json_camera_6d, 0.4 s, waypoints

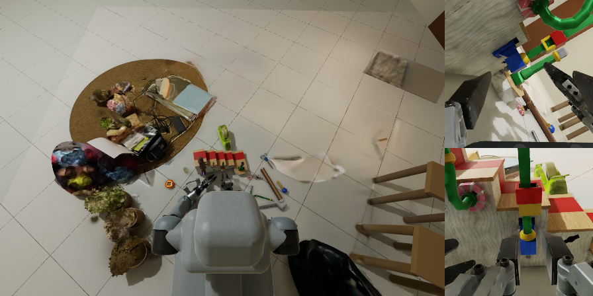R 12 192 1366, -21 -77 60, 98 -18 11, 21. L -58 215 1378, 75 -63 21, 29 3 -96, 79. Camera 1453, 2 -41 -91
{"right": {"position": [0.012, 0.192, 1.366], "rotation": [-0.027, -0.612, -0.790, 0.978, -0.181, 0.107], "gripper": 0.021}, "left": {"position": [-0.058, 0.215, 1.378], "rotation": [-0.596, -0.775, -0.210, 0.291, 0.034, -0.956], "gripper": 0.079}}

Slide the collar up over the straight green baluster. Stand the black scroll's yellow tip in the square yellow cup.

{"right": {"position": [0.013, 0.203, 1.356], "rotation": [-0.024, -0.613, -0.790, 0.977, -0.180, 0.110], "gripper": 0.022}, "left": {"position": [-0.060, 0.215, 1.375], "rotation": [-0.593, -0.776, -0.215, 0.294, 0.040, -0.955], "gripper": 0.080}}
